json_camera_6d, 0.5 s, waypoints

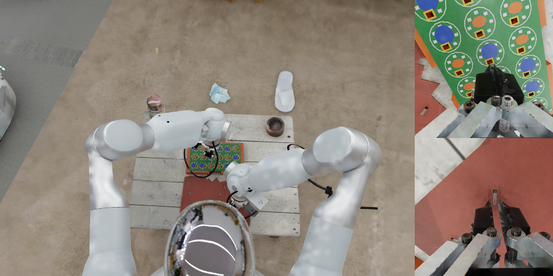R 111 262 1301, 1 47 89, -68 65 -34, 8. L 22 69 1369, 4 39 92, 37 -86 35, 3. Camera 1602, -1 -46 -89
{"right": {"position": [0.111, 0.262, 1.301], "rotation": [0.736, 0.596, -0.321, -0.677, 0.655, -0.337], "gripper": 0.008}, "left": {"position": [0.022, 0.069, 1.369], "rotation": [-0.928, -0.328, 0.178, 0.371, -0.860, 0.349], "gripper": 0.003}}

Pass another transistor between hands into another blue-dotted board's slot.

{"right": {"position": [0.110, 0.263, 1.304], "rotation": [0.736, 0.596, -0.321, -0.677, 0.654, -0.338], "gripper": 0.008}, "left": {"position": [0.023, 0.072, 1.371], "rotation": [-0.928, -0.327, 0.180, 0.371, -0.859, 0.352], "gripper": 0.000}}
